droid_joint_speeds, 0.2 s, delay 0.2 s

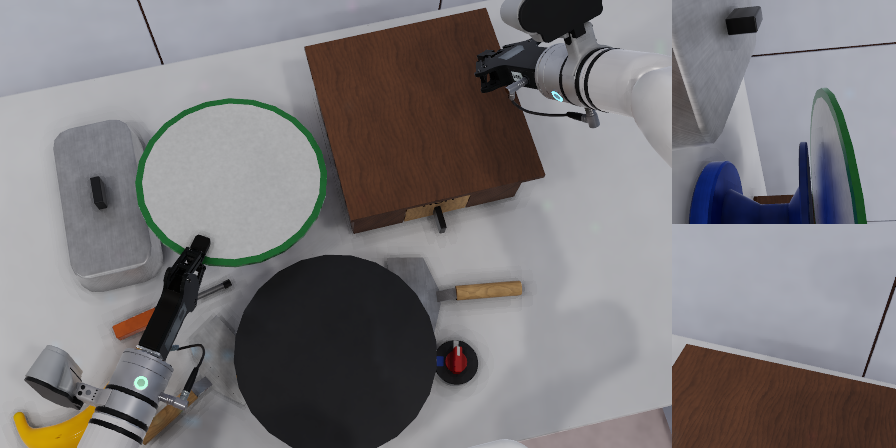R joints 35 102 -75 -73 -140 -68 165, 542 -263 181, 61 20 -77, 31 -95 -1, 0. L joints -1 -119 109 49 20 44 -117, 424 101 125, 82 -56 -12, 10 -7 99, 5. Camera 109 27 1024, 32 -8 -94, -25 -97 0

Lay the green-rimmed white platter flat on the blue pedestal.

[0.00, 0.00, 0.00, 0.00, 0.00, 0.00, 0.00, 1.00, -0.07, -0.03, -0.04, -0.18, -0.03, 0.10, 0.04, 1.00]
